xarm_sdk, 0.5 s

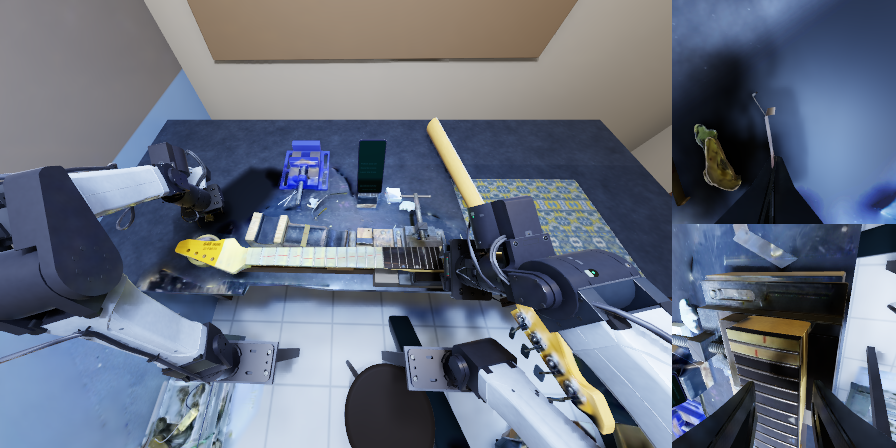R 190 -220 129, 39 2 -92, -92 1 -39, 36. L 389 379 42, 40 9 -91, 34 -94 6, 0. Camera 35 0 570, 49 3 -87, 3 -100 -2
right.set_servo_cartesian([189.9, -219.9, 129.4, -157.0, 1.3, -90.2])
right.set_gripper_position(316)
left.set_servo_cartesian([389.0, 378.9, 42.4, 176.4, -23.6, 21.4])
left.set_gripper_position(4)

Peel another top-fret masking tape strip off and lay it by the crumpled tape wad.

right.set_servo_cartesian([194.9, -225.2, 118.7, -155.1, 0.3, -89.9])
right.set_gripper_position(322)
left.set_servo_cartesian([387.9, 394.4, 27.0, 179.9, -18.7, 29.9])
left.set_gripper_position(0)
